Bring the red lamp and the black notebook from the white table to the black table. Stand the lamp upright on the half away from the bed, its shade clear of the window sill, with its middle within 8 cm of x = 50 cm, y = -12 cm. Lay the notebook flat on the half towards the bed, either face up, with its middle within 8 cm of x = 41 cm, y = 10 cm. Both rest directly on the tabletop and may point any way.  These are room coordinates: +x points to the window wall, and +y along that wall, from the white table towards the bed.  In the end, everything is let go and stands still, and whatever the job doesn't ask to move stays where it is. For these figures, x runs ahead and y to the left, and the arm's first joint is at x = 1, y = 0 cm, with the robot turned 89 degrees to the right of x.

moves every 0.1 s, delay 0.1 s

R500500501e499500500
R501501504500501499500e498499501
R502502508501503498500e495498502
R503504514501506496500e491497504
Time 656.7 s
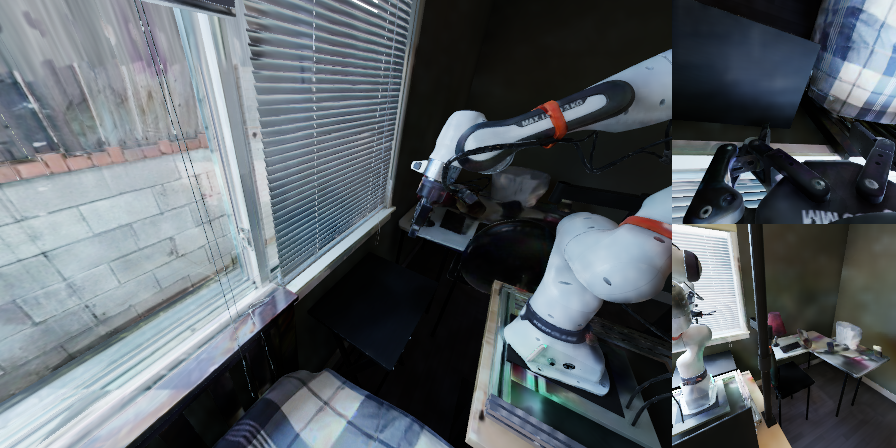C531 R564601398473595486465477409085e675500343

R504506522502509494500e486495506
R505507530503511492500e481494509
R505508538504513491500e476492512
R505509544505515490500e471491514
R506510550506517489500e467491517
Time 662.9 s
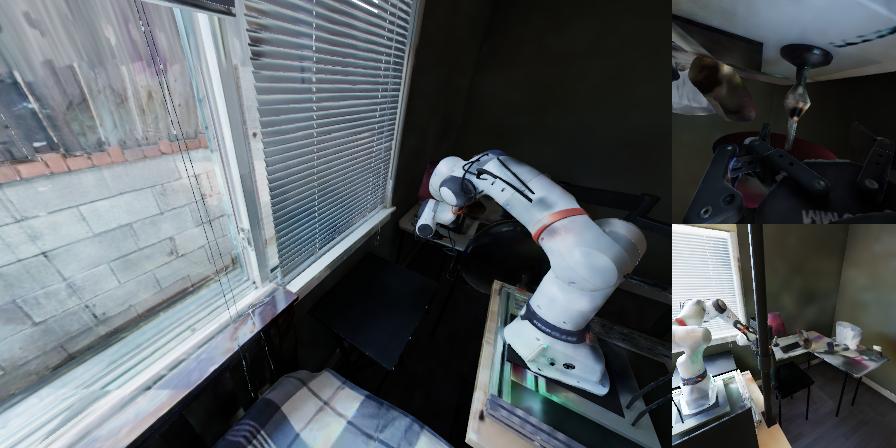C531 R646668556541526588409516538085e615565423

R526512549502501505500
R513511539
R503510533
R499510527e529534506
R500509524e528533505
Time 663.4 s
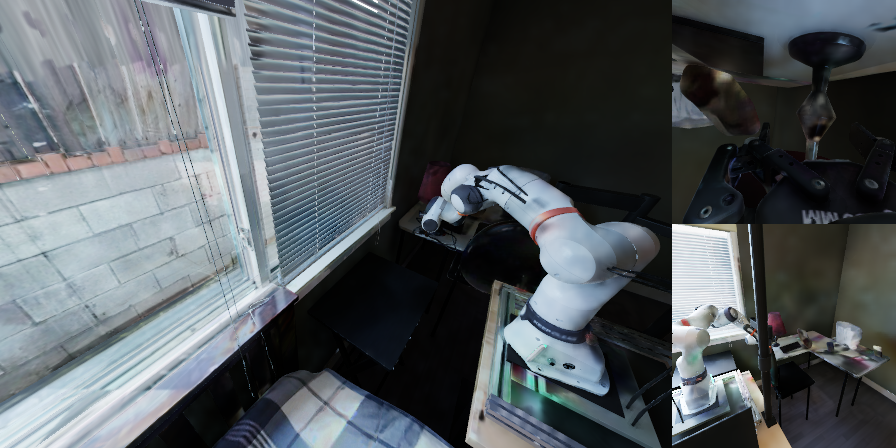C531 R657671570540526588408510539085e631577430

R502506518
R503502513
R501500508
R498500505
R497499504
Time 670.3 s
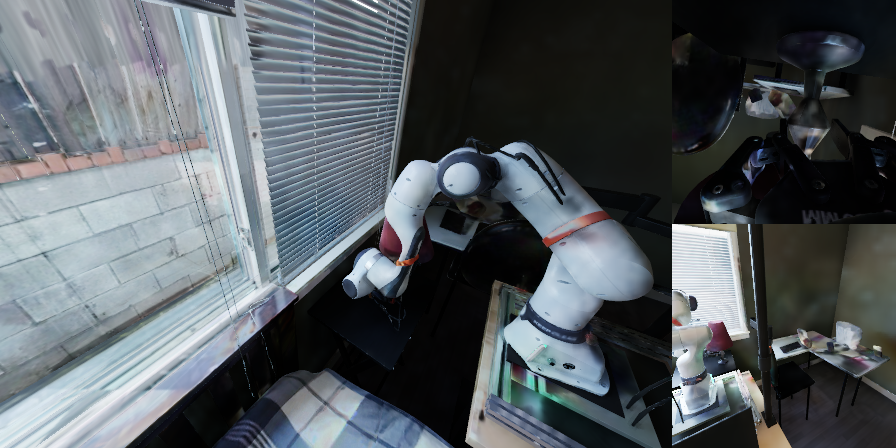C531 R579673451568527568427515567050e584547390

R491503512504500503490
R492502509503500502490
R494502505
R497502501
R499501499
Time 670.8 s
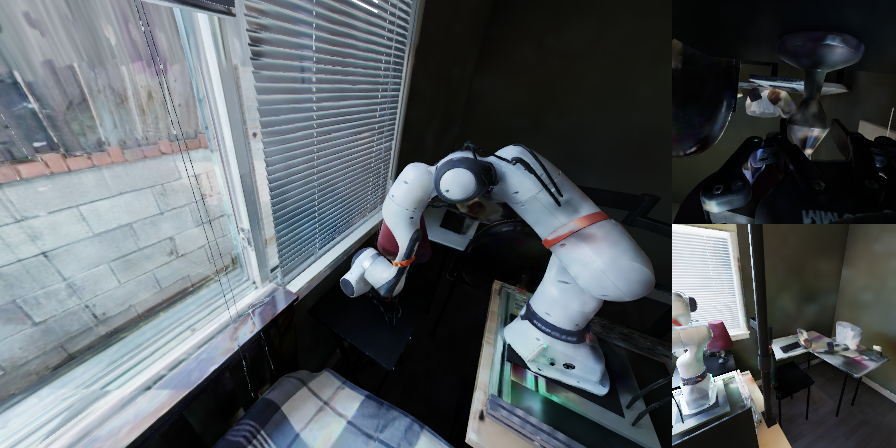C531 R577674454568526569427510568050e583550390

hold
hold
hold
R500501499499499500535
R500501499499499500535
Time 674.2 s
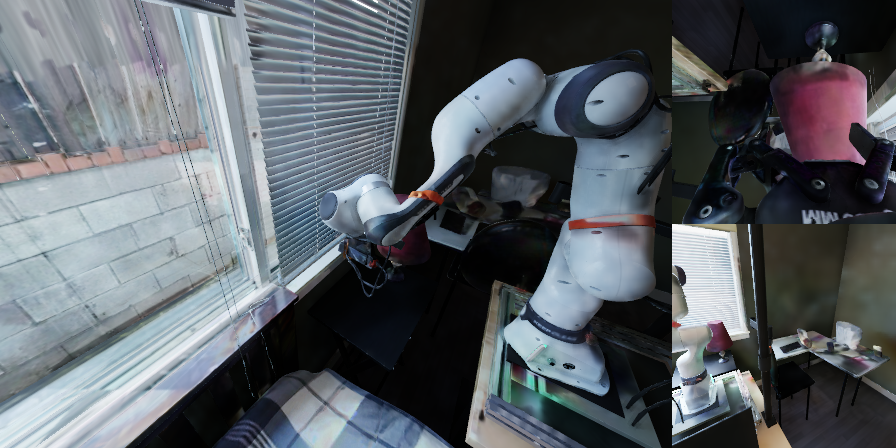C531 R557617417561564547434507575085e613507366

R540430507490492512500
R541432510490491512500
R542433512490491512500
R542440515490492512500
R542447517491492511500
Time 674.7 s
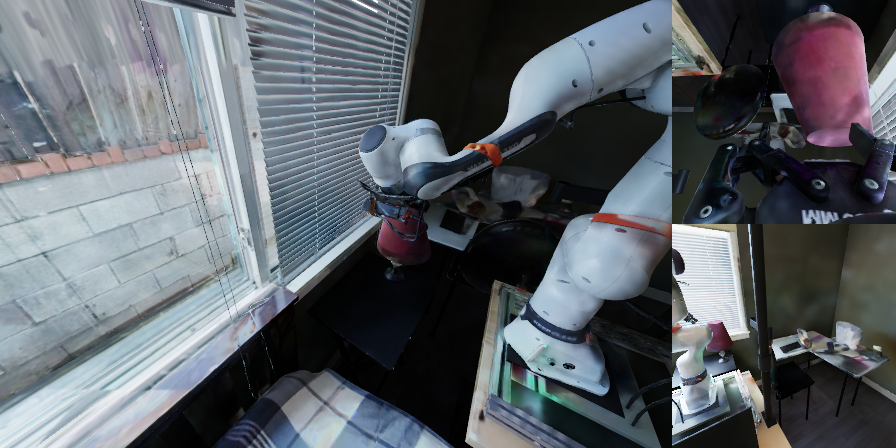C531 R569590424547575546426506567085e641497350

R542458523491493510495
R542467526492493509495e550506480
R543479532493494507485e540506488
R544487537494495506489
R545496544495495504480
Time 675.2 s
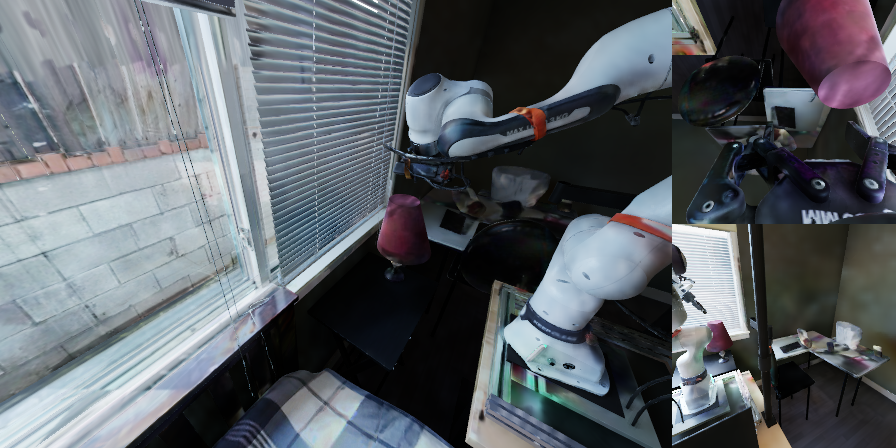C531 R586574436536582544420504559073e660497340

R546502549497496502489
R547506554498496501479
R548508556498497501488
R547510556498497501479
R546513557498498500486
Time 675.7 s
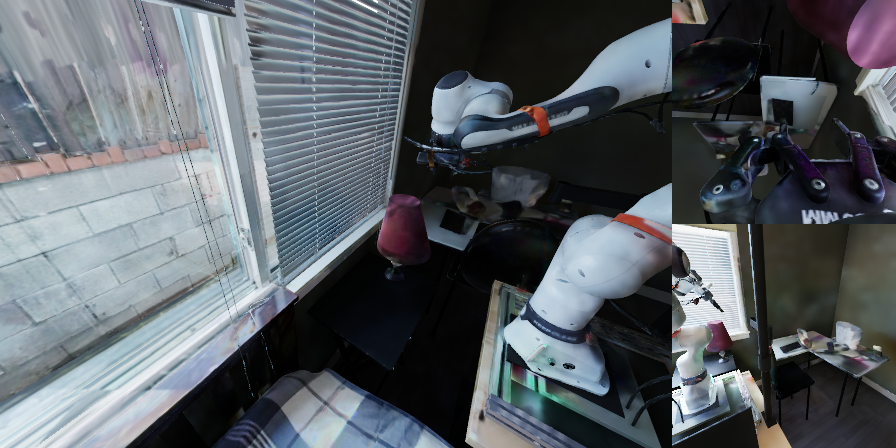C531 R606573456532584543416504555048e665498340

R543519558499498500483
R541525559499499499490
R539532560499499499495
R537536560
R536541561500501498500
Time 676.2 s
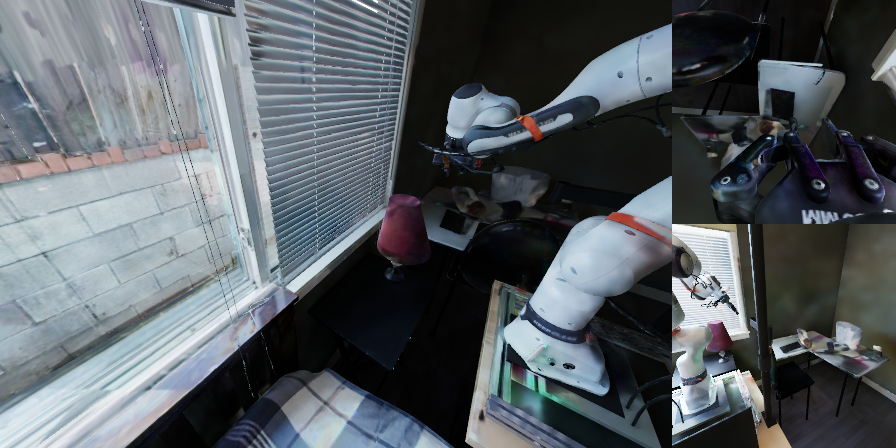C531 R624581476530584544415504552030e662497346

R535544563501501497500
R534547564502502497500
R535549565502502497500
R536549567502502497500
R537549568502502496500
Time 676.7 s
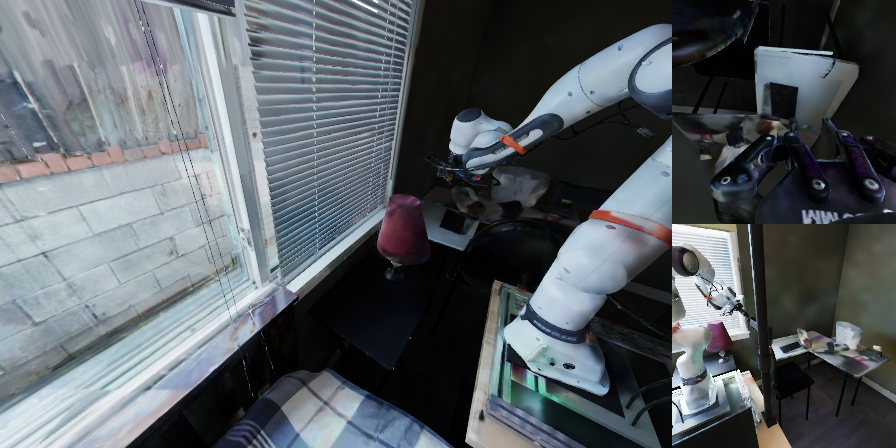C531 R638598494531584545414503552030e652497361

R526534553501501496500
R514520538501501497500
R503507525
R499499517
R499497512
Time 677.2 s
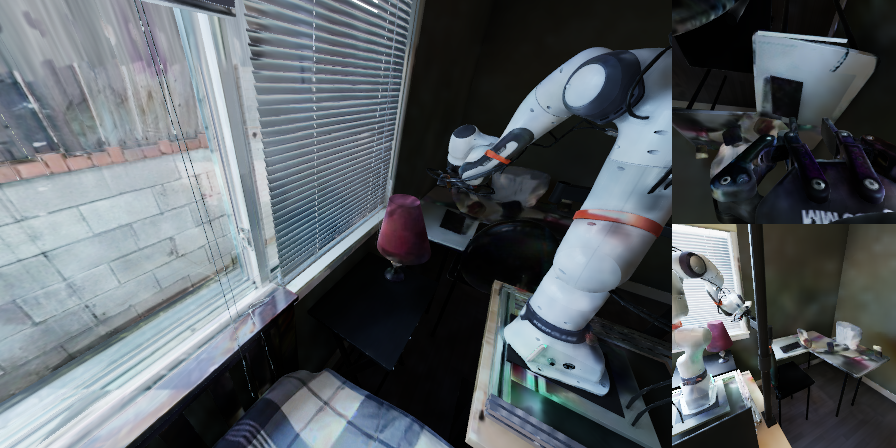C531 R646609506533582546414506551030e644500376

R499498510
R500500508
R500502506
R500502504
R499501501
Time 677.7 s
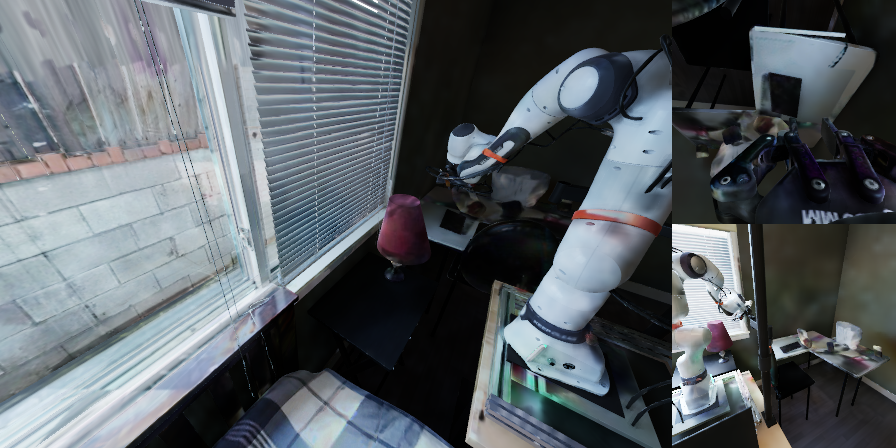C531 R646608509533582546415505552030e643501377

hold
hold
hold
hold
hold
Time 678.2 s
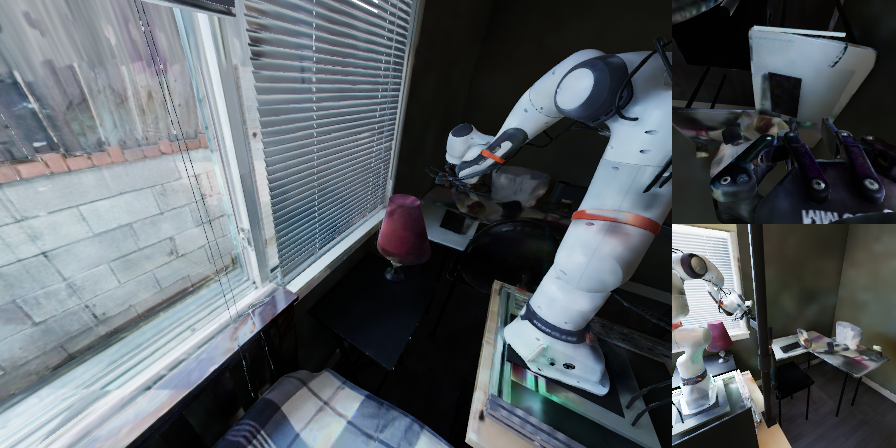C531 R645608510534582546415505552030e642501379

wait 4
R501500501e500500500
R505501507500501500500e497503506
R511502518500502499500e492507516
R519505533500503498500e485513528
R527510548500504497500e478522542
R534516562501504496500e473531555
R539523573502504495500e471542565
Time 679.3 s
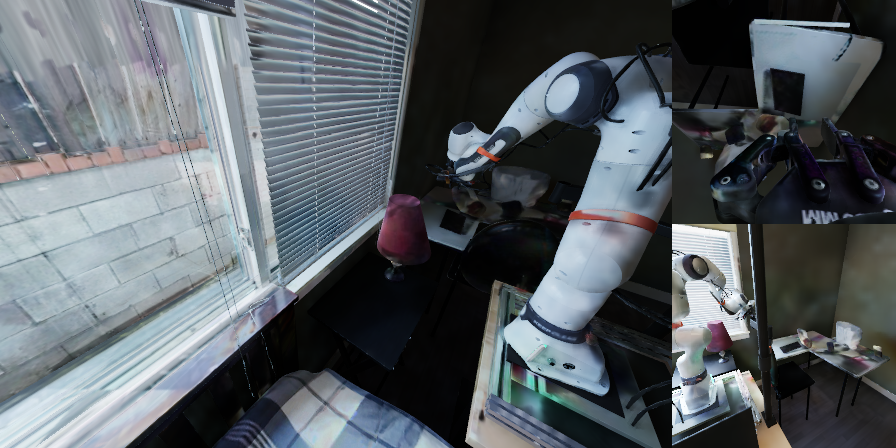C531 R650608516535582545417505556030e639504383

R543529582503503494500e471553573
R545535587503502493500e473564577
R545542590504500492500e477575579
R544549591504498491500e482586578
R541557588504496490500e489596574
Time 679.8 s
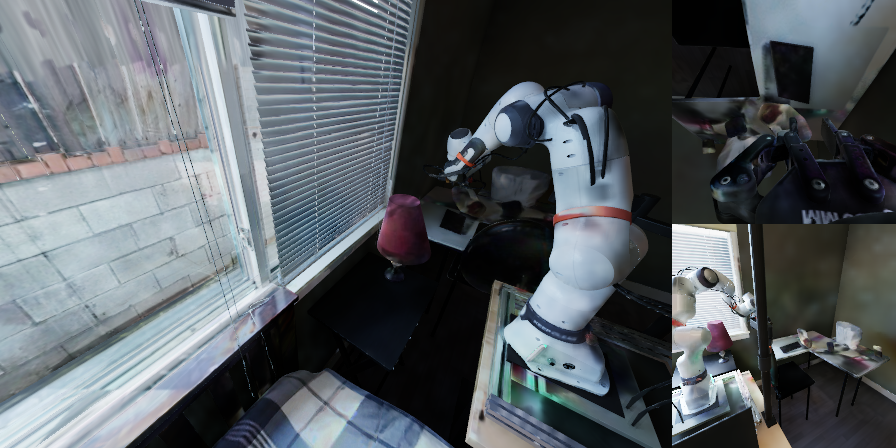C531 R665616540540580545420507560030e631520404

R538566584504494490500e497604568
R534574577505492491500e505610560
R529582568504490492500e512614551
R523588558504489493500e519615541
R517592548503488494500e524614530
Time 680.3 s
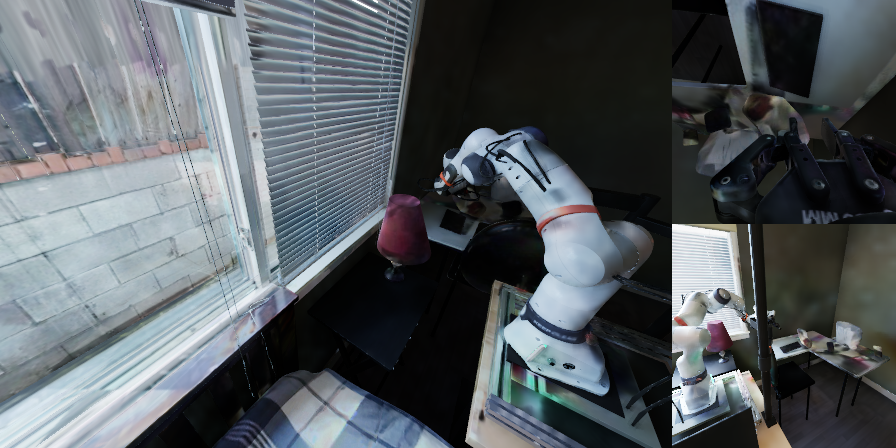C531 R677638563543575550417511555030e629550424

R512593537503487495500e529610520
R508592527502487496500e532603511
R505588517502488498500e534594503
R503580510502489499500e533584498
R502569505502491500500e532571494
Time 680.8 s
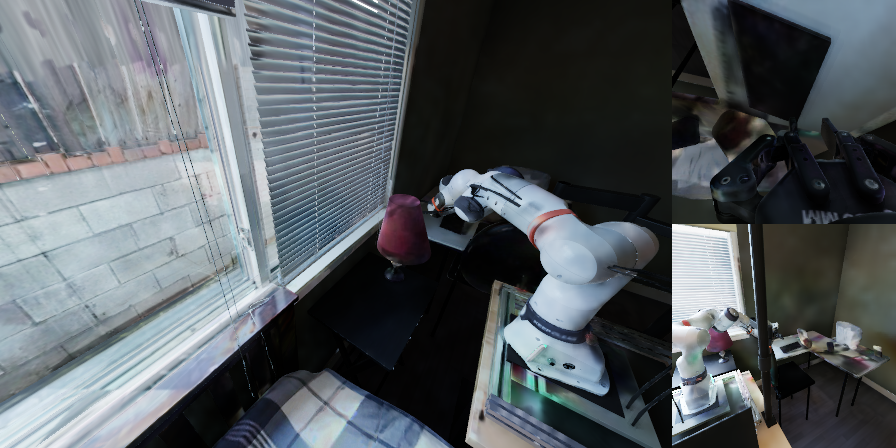C531 R679670571539574555411515543030e634582431

R502554503502493500500e529557493
R503537503502495501500e525542494
R505521504503497501500e520528496
R507511504502498501500
R509506504
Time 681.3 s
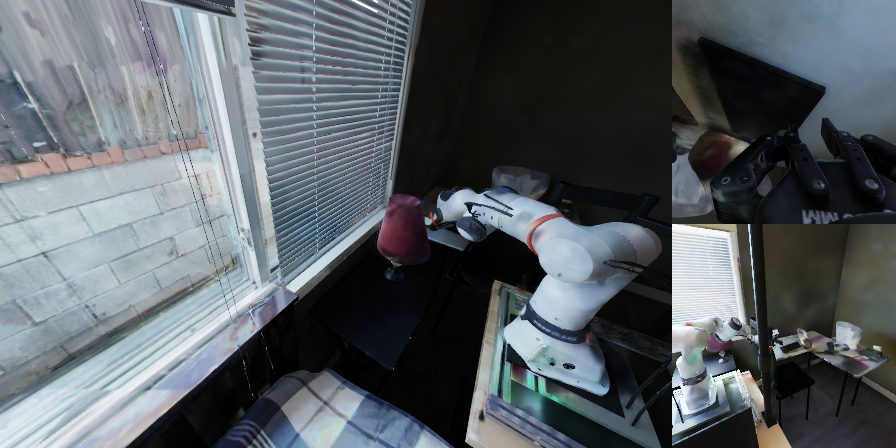C531 R677686571535573558408516536030e639598429

R511504502
R511506501
R512507500
R510507499
R506505499
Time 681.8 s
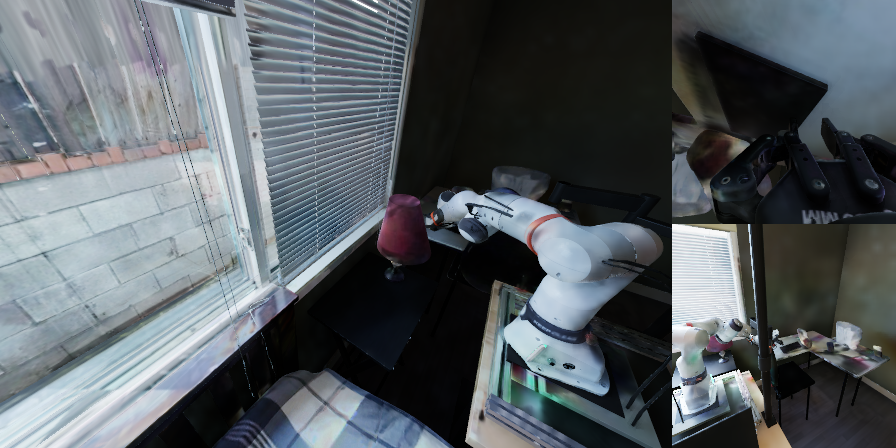C531 R678686572535573559408515536030e641599429

R501503500
R497500501
R497499501
R498499500
hold
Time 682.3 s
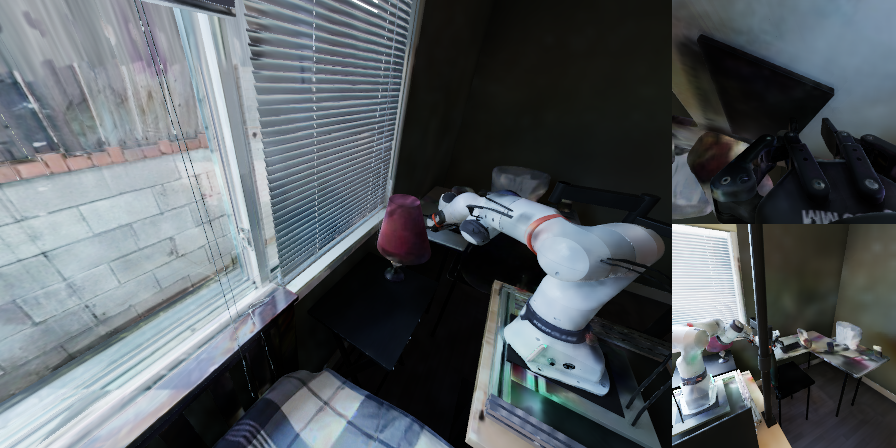C531 R679687572535573559408515536030e643601429

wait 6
R500502500
R500505501
R500507501
R500510501
R499512502
R499512502
R499512501e518515496
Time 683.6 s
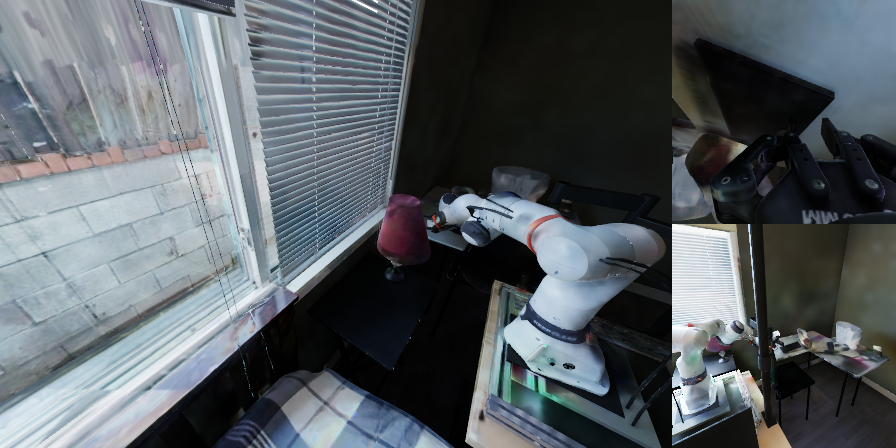C531 R679689572534573560408514535030e644602428

R499511501
R498510501
R498509501
R498509500
R498510500
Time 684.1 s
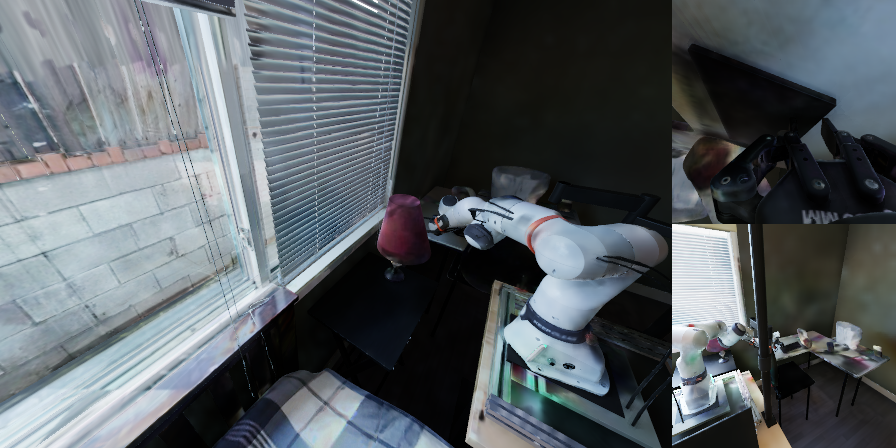C531 R680691572534572560407514535030e648605427

R498509499
R499508498
R500506498
R499506499
R499505499
